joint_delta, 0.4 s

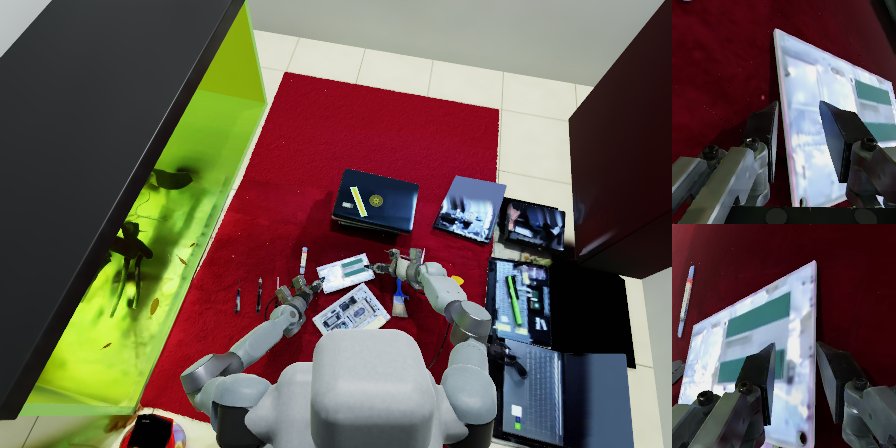R joints -23 69 -46 24 83 -21 -41, 549 -106 20, 32 72 -62, 22 -69 -69, 28. L joints 51 -60 26 -67 -98 -5 -2, 490 89 22, 68 -41 -61, 22 -68 70, 27. Camera 1 50 1538, 44 -1 -90, 0 -100 1

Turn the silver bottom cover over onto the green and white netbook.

R495499504514505502507483 L497490503505503497494484
